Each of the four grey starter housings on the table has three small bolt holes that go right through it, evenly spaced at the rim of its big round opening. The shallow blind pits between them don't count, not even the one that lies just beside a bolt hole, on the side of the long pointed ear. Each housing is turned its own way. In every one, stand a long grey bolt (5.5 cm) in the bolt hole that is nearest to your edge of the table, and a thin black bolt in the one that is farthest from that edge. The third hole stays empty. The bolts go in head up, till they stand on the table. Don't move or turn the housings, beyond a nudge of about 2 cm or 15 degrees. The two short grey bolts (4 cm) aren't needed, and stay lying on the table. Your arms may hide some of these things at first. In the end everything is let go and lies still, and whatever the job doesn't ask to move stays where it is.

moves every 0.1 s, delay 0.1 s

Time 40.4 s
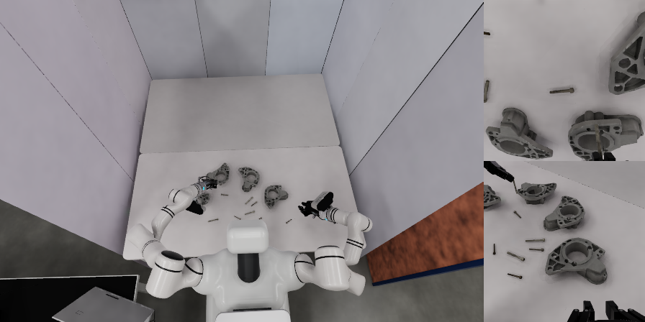C561 R565811361452574546572504569020e587763275 L460823402532574559410505542008e409749307

L505500513504505505492
L504499506
L504499501
L503499501
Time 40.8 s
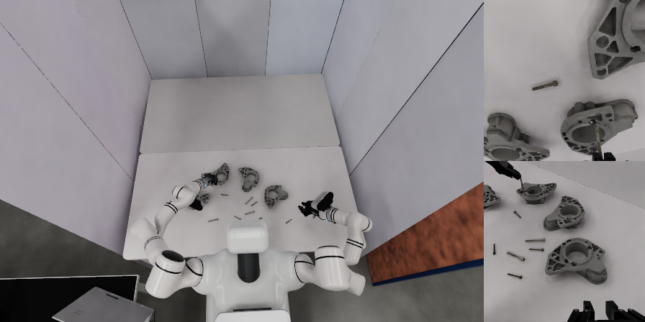C561 R565811361452574546572504569020e587763275 L460823406531574560411499546008e411748310

L503499500
L503498500
L503498500
L502499500
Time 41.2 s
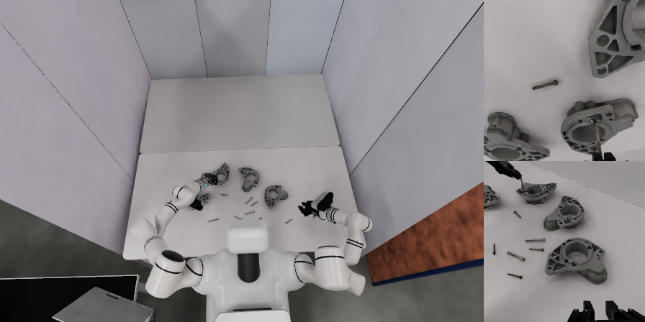C561 R565811361452574546572504569020e587763275 L460823406531574560411500546008e411748310

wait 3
L501501499
L501501498
L501502498
L500503499
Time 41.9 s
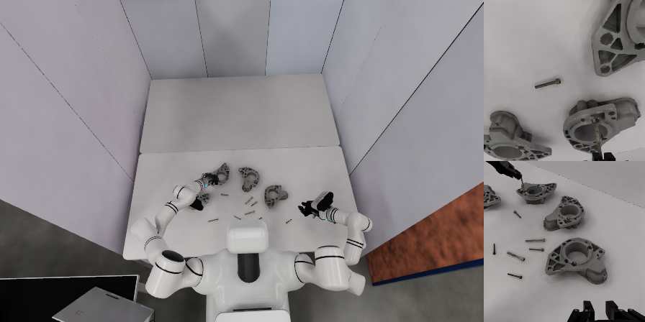C561 R565811361452574546572504569020e587763275 L461823406531574560411500546008e411748310

L499503499
L499502500
L499503500
L500503500
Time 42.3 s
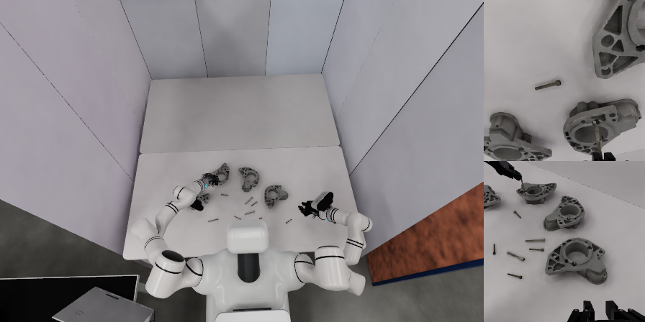C561 R565811361452574546572504569020e587763275 L461824406531574560411500546008e411749310

L500503499
L500503500
L500503500
L500503499
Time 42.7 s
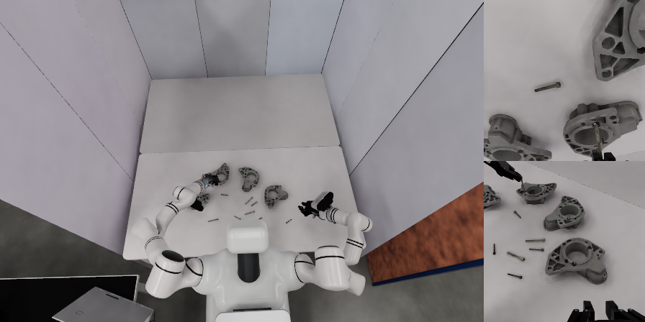C561 R565811361452574546572504569020e587763275 L461825405531574560411500546008e412749310

L500502500
L499502500
L499502500
L500502500
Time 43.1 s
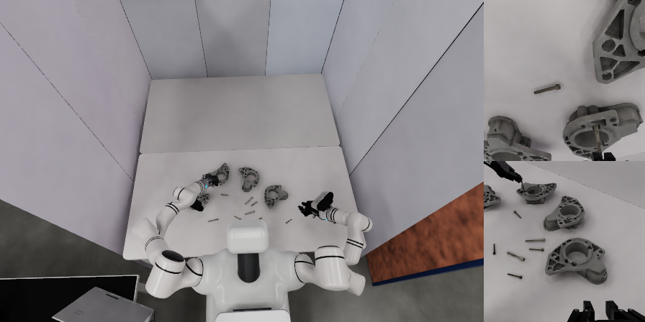C561 R565811361452574546572504569020e587763275 L461825405531574560411500546008e412749310

L500502500
hold
L501501500
L500502500
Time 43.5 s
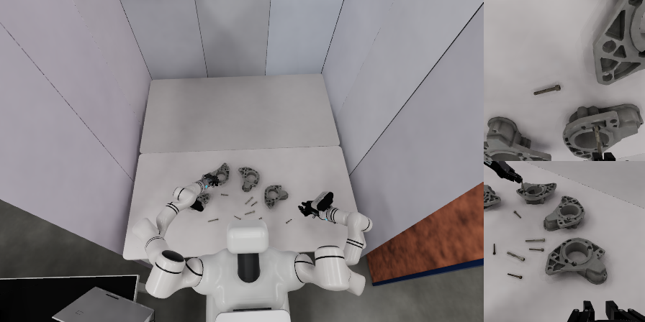C561 R565811361452574546572504569020e587763275 L461826405531574560411500546008e412749310

hold
L500501500
L501501500
L500502500
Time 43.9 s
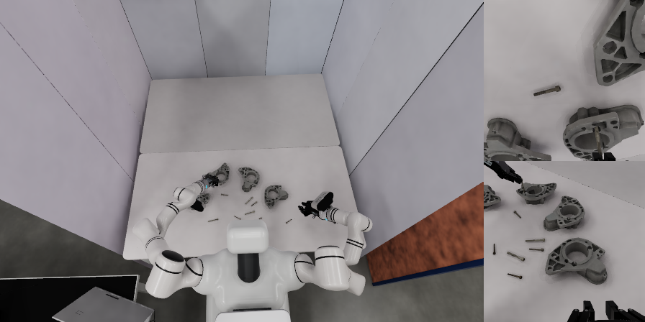C561 R565811361452574546572504569020e587763275 L461826405531574560411500546008e412749310

L500502500
L500502500
L500502500
L500503500
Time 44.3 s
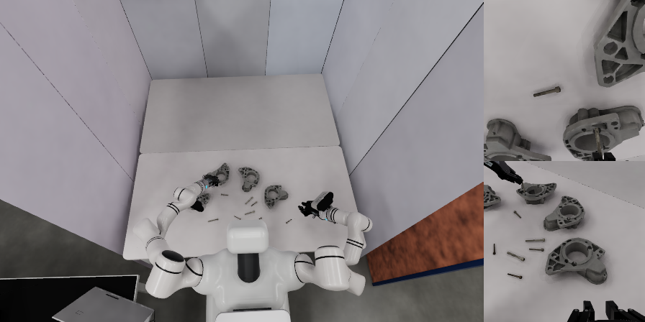C561 R565811361452574546572504569020e587763275 L461827406531574560411500546008e413749310

L500505500
L500507499
L500507499
L500508499
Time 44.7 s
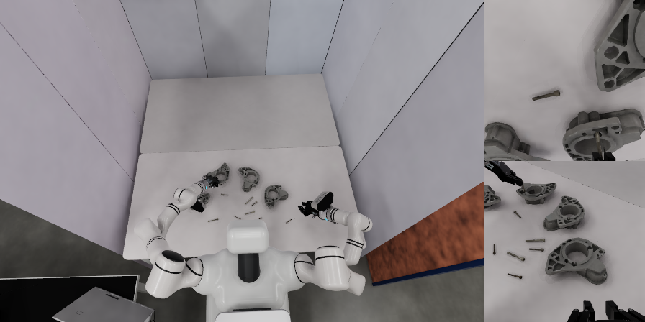C561 R565811361452574546572504569020e587763275 L461829406531574560411500546008e414750310

L500505500
L500505500
L500506500
L500505499
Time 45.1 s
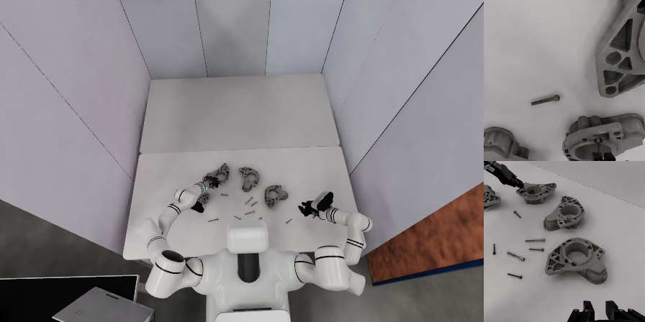C561 R565811361452574546572504569020e587763275 L461831406531574560411500546008e414750310

L501504500
L501504500
L501503500500500500514
L501501500500500500512
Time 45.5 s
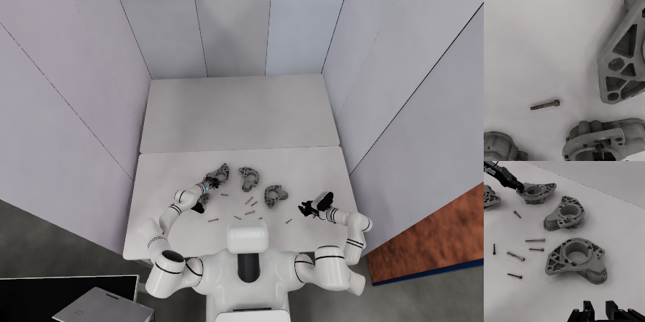C561 R565811361452574546572504569020e587763275 L461833405531574560411500546009e415751311

L500500500500500500510
hold
hold
hold
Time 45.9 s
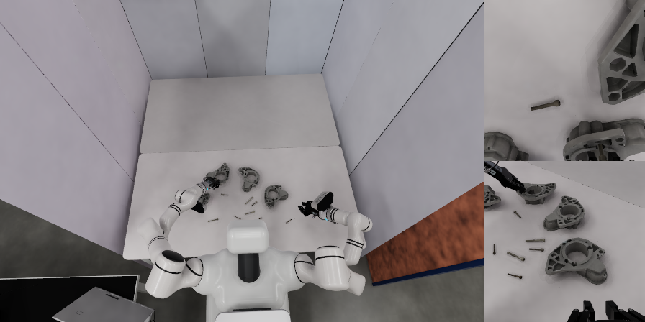C561 R565811361452574546572504569020e587763275 L461833405531574560411500546019e415751310

L499496495
L499492491500501501500
L500491474496507511500
L501490460491512521500
L506490454488518527500
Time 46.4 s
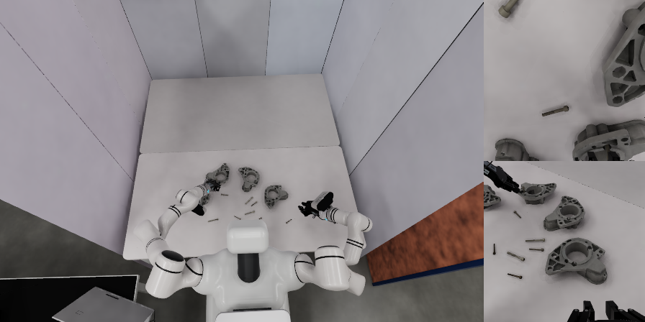C561 R565811361452574546572504569020e587763275 L463830395526582551416492554019e414749312

L507492455486522529500
L510494457484524527500
L512495457483524526500
L515499456480524523500
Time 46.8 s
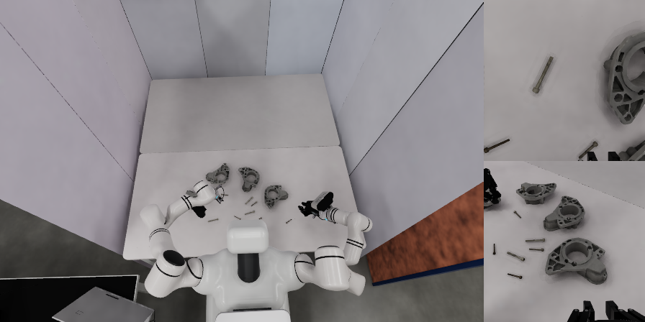C561 R565811361452574546572504569020e587763275 L465829378506596528440481578019e420742322

L518502454478525521500
L516506459481521517500
L517510462483517513500
L510510476490509507500
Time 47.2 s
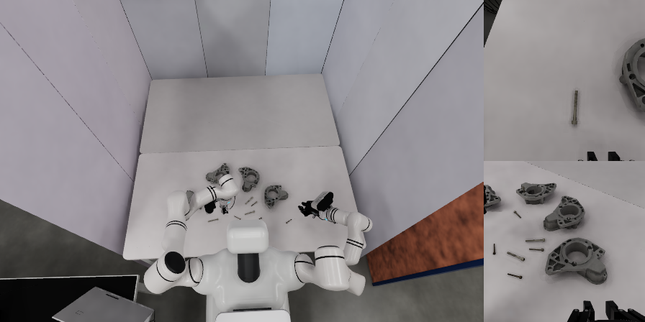C561 R565811361452574546572504569020e587763275 L471831361484599501472495596019e441736331

L507508488497503502500
L501505496
L500503498
hold
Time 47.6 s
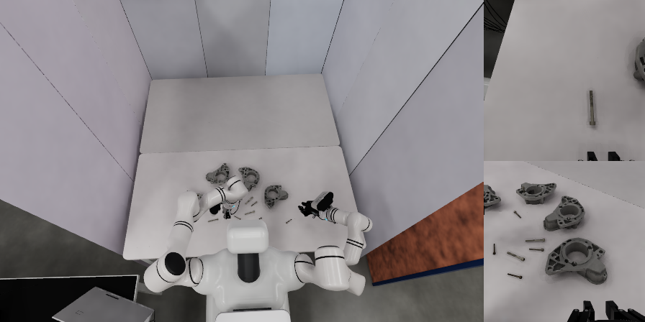C561 R565811361452574546572504569020e587763275 L473833356480598496478499597019e449737331

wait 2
L496502499
L491503498
L482508497
L477511498
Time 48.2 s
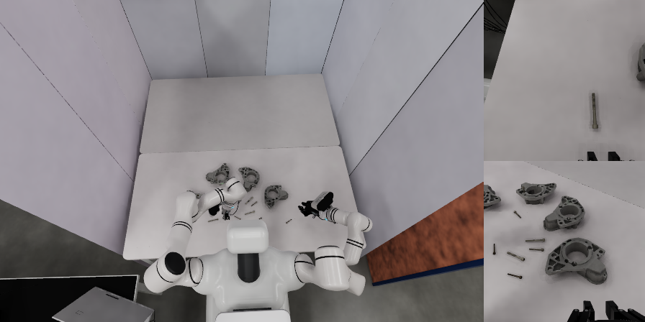C561 R565811361452574546572504569020e587763275 L471835355480598496478500598019e447738330

L482509498
L489509499
L492511499
L493510499
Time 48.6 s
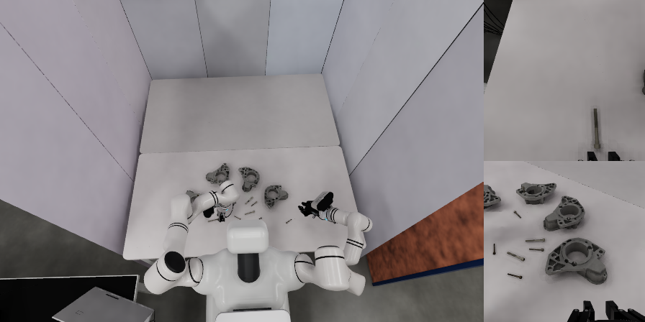C561 R565811361452574546572504569020e587763275 L465839354480598496478499597019e442740329

L496509499
L498508499e503499501
L498507499e503498502
L499504501
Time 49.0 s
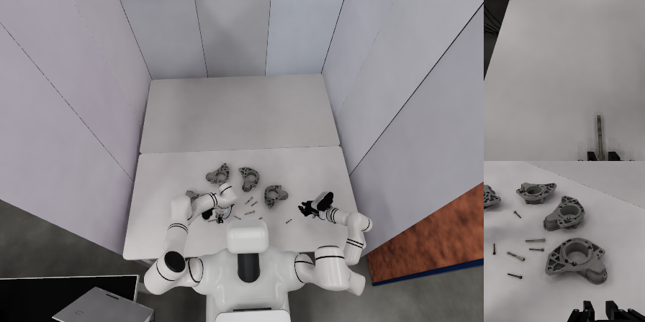C561 R565811361452574546572504569020e587763275 L464843353480598495478500597019e441741328

L498504503
L499504501
L501504500
L501503500499500500495
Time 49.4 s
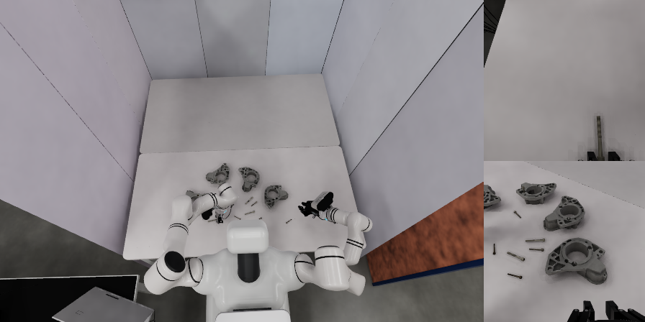C561 R565811361452574546572504569020e587763275 L463844354480598496477500597019e442741328

L500503500499500500494
hold
L501502501
L501501501500500500486
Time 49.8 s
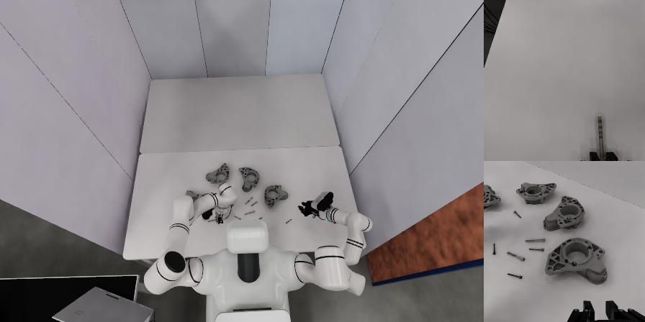C561 R565811361452574546572504569020e587763275 L463845354480598495477500597013e443741328

L501501500500500500486
L501501500500500500492
L501500500500500499492
L501500500501500499492
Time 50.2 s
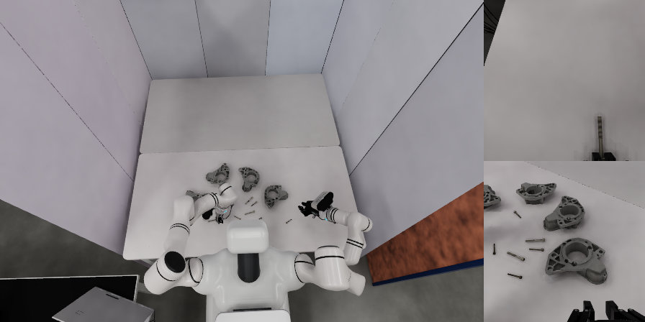C561 R565811361452574546572504569020e587763275 L463845354479598495477500597008e443741328

hold
hold
hold
hold
